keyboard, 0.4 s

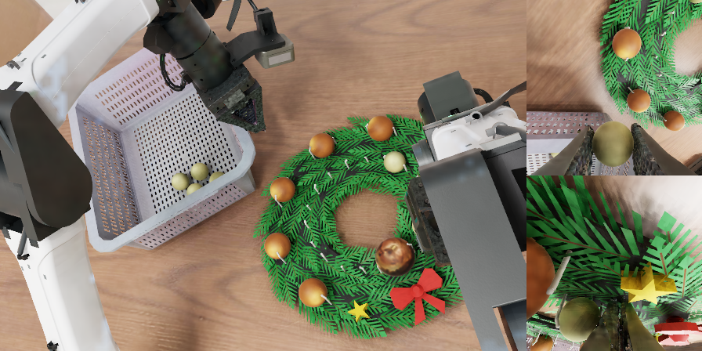R -60 669 287, -39 92 4, 16 10 -98, 0. L -257 566 467, 12 98 -15, 45 -18 -87, 27. Camera 699, -33 79 52, 92 39 0

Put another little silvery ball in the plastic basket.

L> a56 r3 w16 k1 q11 j2 x6
